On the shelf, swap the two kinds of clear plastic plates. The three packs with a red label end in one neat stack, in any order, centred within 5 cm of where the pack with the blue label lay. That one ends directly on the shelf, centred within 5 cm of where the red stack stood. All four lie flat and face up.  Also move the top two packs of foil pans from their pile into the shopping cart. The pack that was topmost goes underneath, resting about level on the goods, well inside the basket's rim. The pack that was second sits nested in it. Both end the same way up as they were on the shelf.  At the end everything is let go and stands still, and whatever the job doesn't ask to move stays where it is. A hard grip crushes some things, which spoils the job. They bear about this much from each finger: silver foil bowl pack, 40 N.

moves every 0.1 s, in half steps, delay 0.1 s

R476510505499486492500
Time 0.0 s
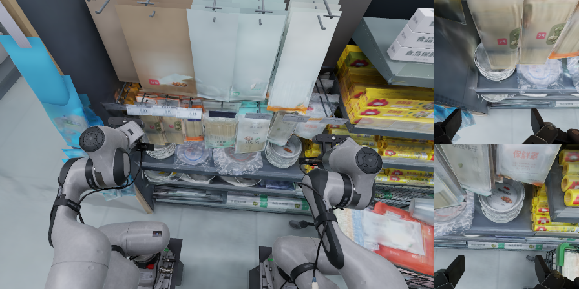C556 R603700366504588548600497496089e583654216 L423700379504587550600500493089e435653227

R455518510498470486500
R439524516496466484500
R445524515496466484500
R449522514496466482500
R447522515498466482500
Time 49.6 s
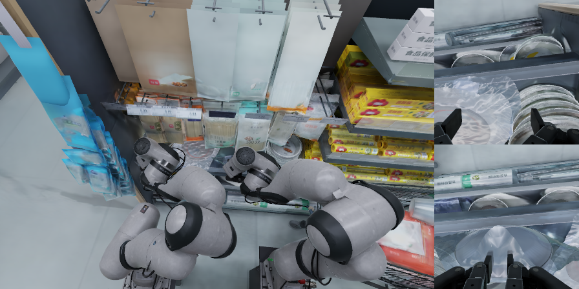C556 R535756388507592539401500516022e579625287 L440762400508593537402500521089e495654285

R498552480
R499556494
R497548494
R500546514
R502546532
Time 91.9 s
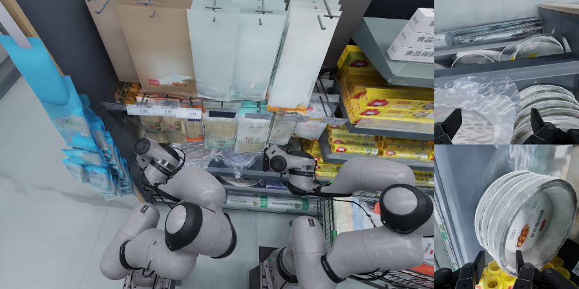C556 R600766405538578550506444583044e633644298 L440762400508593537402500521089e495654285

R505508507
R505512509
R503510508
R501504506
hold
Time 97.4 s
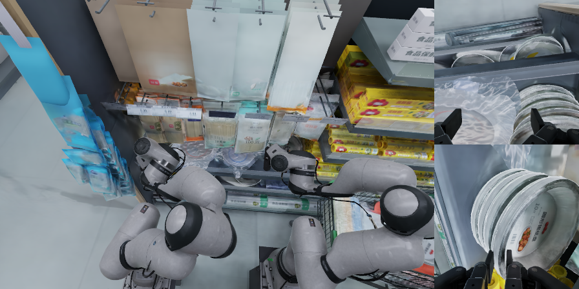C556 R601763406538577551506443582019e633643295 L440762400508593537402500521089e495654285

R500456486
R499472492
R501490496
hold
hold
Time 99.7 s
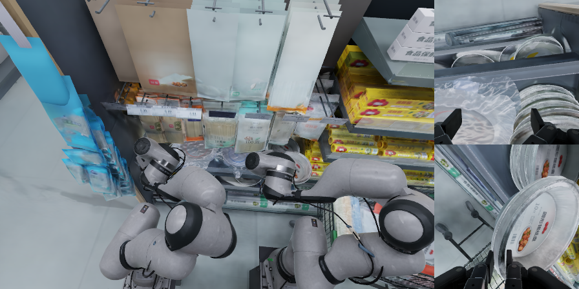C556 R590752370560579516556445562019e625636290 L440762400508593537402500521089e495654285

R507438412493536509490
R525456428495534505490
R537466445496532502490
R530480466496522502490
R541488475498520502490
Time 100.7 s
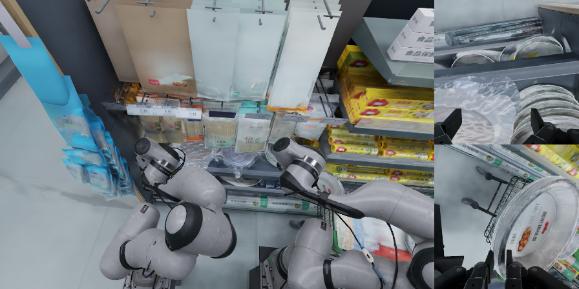C556 R611738346554582482583451528019e640647267 L440762400508593537402500521089e495654285

R544500495500514500490
R543502493500514500490
R553504489500520500490
R574506483500526500490
R545504492500514500490
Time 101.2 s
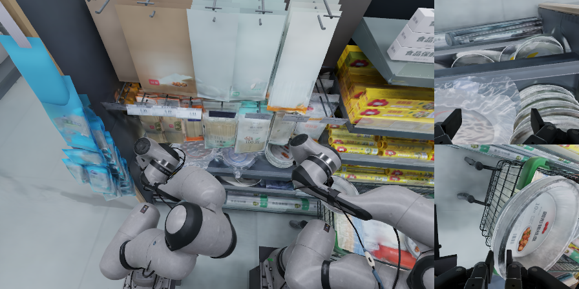C556 R628738343550582471587451510019e639649260 L440762400508593537402500521089e495654285

R537506491500508498490
R549508490500512498490
R574510483500516500490
R547506490500508502490
R539508491500502498490
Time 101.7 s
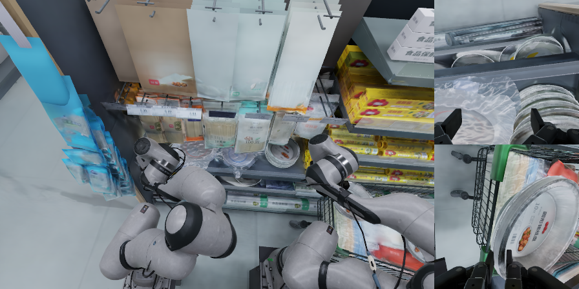C556 R640739340547582466587451502019e639650254 L440762400508593537402500521089e495654285

R551512488500502496490
R572516481500504496490
R545510488
R539510489500502500490
R549514486500504498490
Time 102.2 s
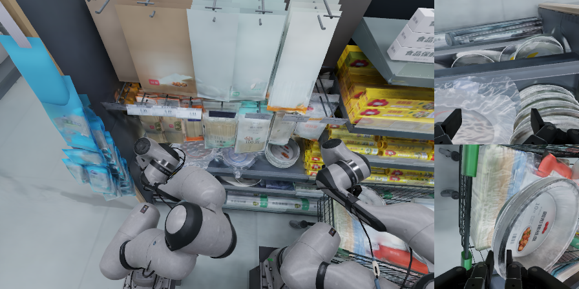C556 R652741336548581465586449500019e638653248 L440762400508593537402500521089e495654285

R572520479500506498490
R545514488
R539512491500500498490
R551514488500502496490
R572520477
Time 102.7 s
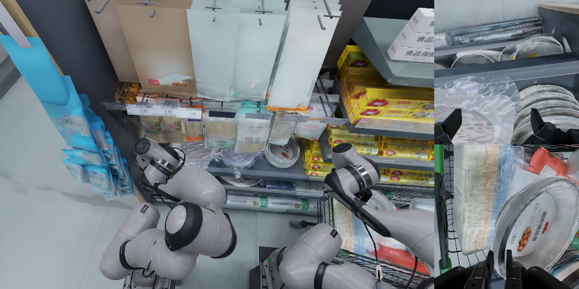C556 R665745332549579464585447497019e637654244 L440762400508593537402500521089e495654285

R547514486500502500490
R541512489500502498490
R551514488500504496490
R572520481500506496490
R545514488
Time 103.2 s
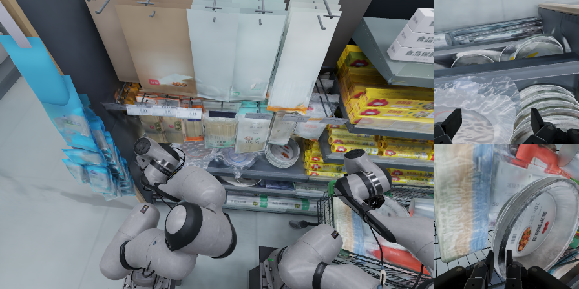C556 R680748327549578461583445494019e637655242 L440762400508593537402500521089e495654285

R541512489
R551512486500502496490
R574520479
R547514488
R541512491500502498490
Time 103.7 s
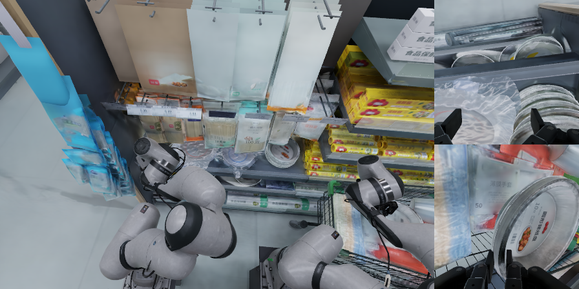C556 R694752323549578460582444492019e637657241 L440762400508593537402500521089e495654285

R551512486500504496490
R572520479500506496490
R547514490
R541512491
R553512487500502498490
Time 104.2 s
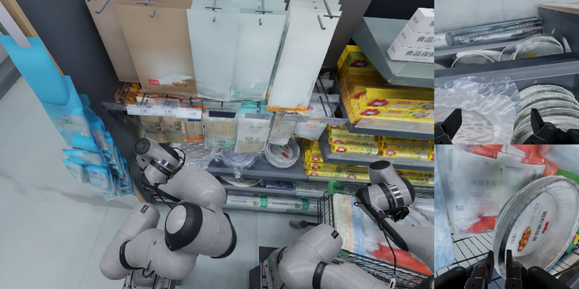C556 R706755319550576459581442490019e639658241 L440762400508593537402500521089e495654285

R574520477500506498490
R547514490
R542512495500502498490
R553512487
R570518477500504496490
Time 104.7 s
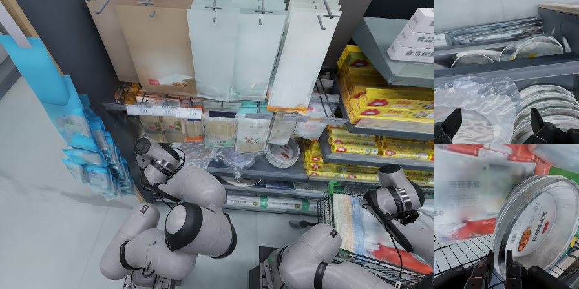C556 R721759314550575457579440487019e643661243 L440762400508593537402500521089e495654285

R547514490
R532508496
R532504494500502498490
R537508487
R530510494
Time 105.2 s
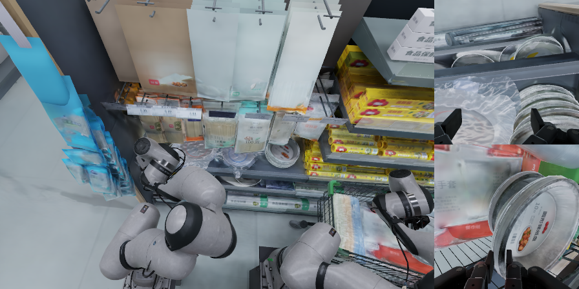C556 R731762311550575456578439485019e645664244 L440762400508593537402500521089e495654285

R522506497
R520502496500502498490
R518502496
R516504498
R516504500
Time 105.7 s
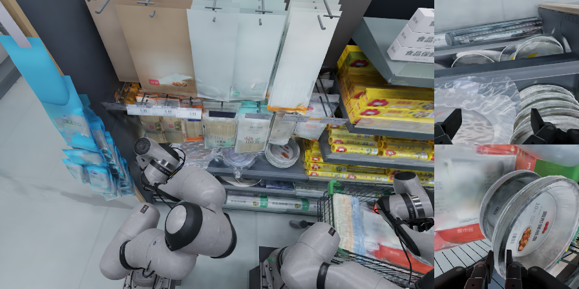C556 R735763310550574455578439485019e647666244 L440762400508593537402500521089e495654285

R516504498
R510502499
R504500500
hold
hold
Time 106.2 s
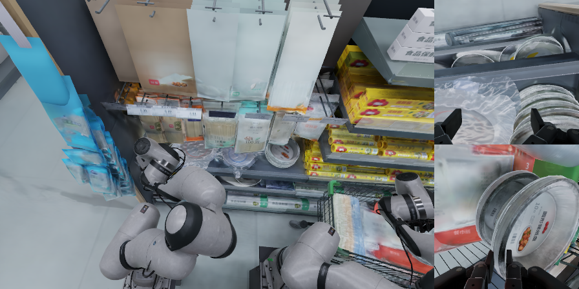C556 R737764309550574455578439485019e647667244 L440762400508593537402500521089e495654285

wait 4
R507524495506500499490
R513546488512500500490
R513542488510500503490
R511534491506500503490
R508526499504500501490
R506532499506498501490
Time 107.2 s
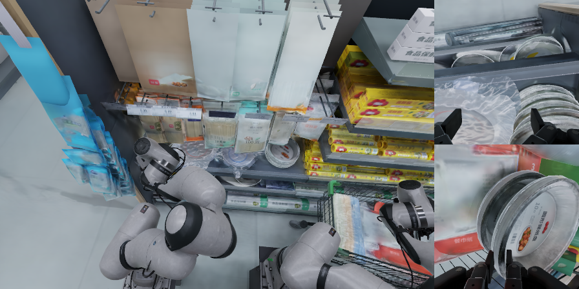C556 R740772307549578460578441481019e648671241 L440762400508593537402500521089e495654285

R506532497
R504522500
R500518504
R500512504
R502512502
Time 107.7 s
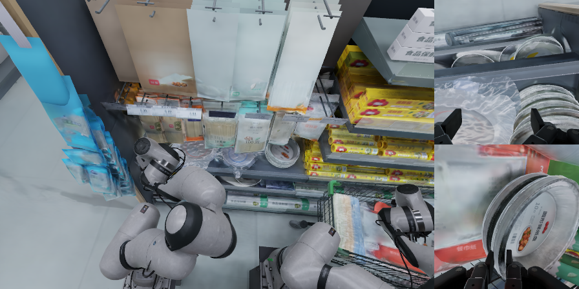C556 R740778307549579462579442480019e649674240 L440762400508593537402500521089e495654285

R502514500
R502518502
R502518504
R502512504
R500506502
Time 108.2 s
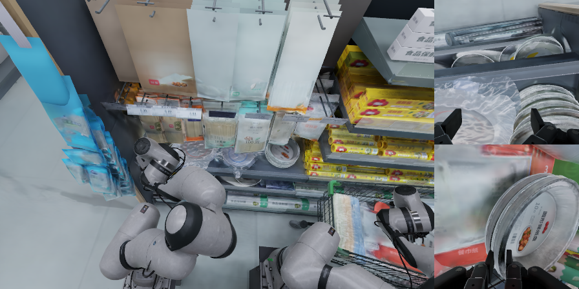C556 R741781307549579462579442480019e650676241 L440762400508593537402500521089e495654285

hold
R500502500500502500527
R500502500500502500527
R500502500500500500527
R498502502500500500519
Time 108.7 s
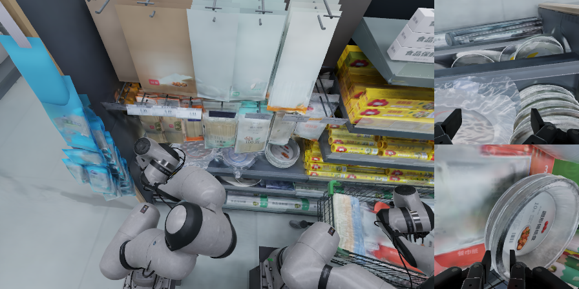C556 R741781307549579462579442480036e650676241 L440762400508593537402500521089e495654285

R500502500500500500509
hold
hold
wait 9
R485476512
R470450522
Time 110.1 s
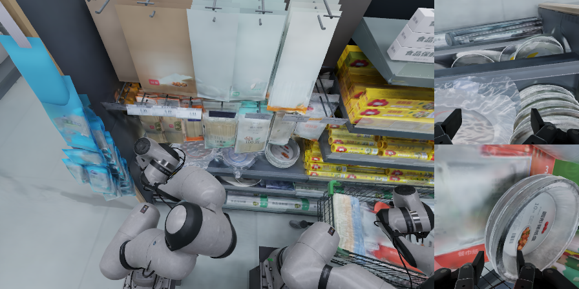C556 R741781307549579462579442480046e650675241 L440762400508593537402500521089e495654285

R460420517
R460410505
R465410494
R465408494
R477444497
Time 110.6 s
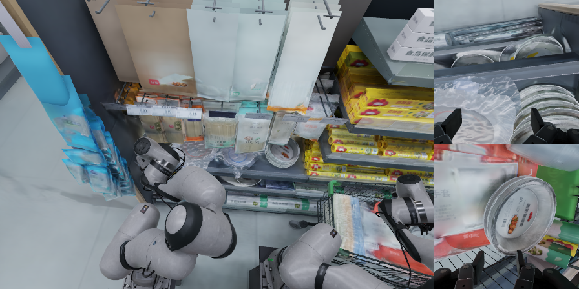C556 R733761311549578462578441480046e644666240 L440762400508593537402500521089e495654285

R490482497
R498512498
R500506500
hold
hold
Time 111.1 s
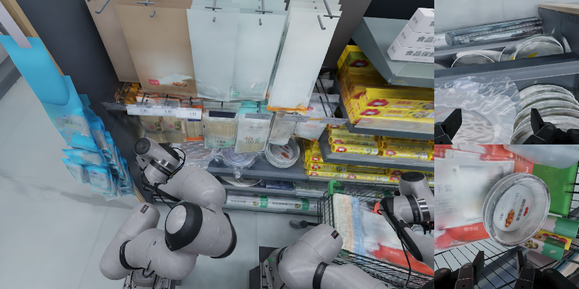C556 R731756310549579462579441480046e641662239 L440762400508593537402500521089e495654285

hold
hold
hold
hold
hold
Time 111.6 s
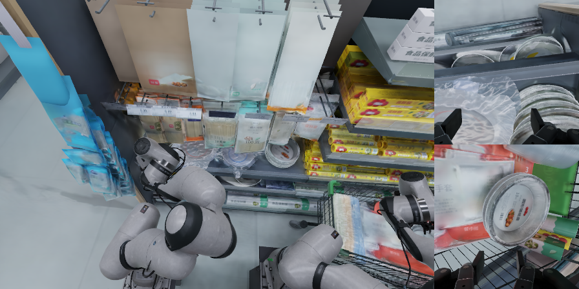C556 R731756310549579462579441480046e641662239 L440762400508593537402500521089e495654285

hold
hold
hold
hold
hold
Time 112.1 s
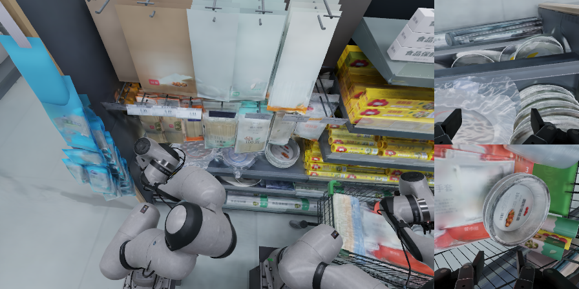C556 R731756310549579462579442480046e641662239 L440762400508593537402500521089e495654285

hold
hold
hold
hold
hold
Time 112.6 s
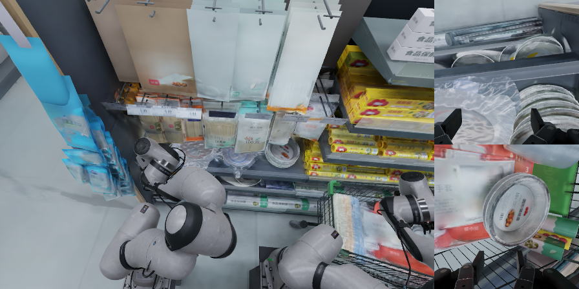C556 R731756310549579462579442480046e641662239 L440762400508593537402500521089e495654285

done
